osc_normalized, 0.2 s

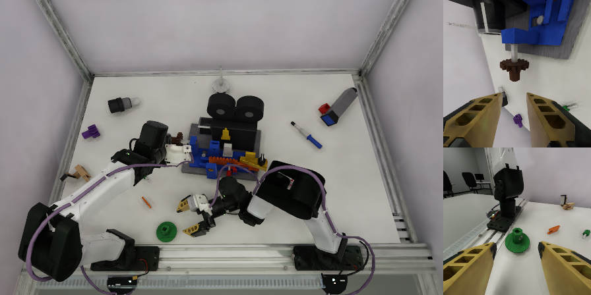R 101 130 68, -31 94 -17, 95 31 1, 60. L 326 192 136, 68 -7 -73, -72 9 -68, 36. Camera -159 -4 966, 49 2 -87, 0 -100 -2

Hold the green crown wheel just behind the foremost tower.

[-0.014, -0.002, -0.036, -0.014, 0.009, 0.007, -0.28, 0.000, 0.000, 0.000, 0.000, 0.000, 0.000, 0.22]
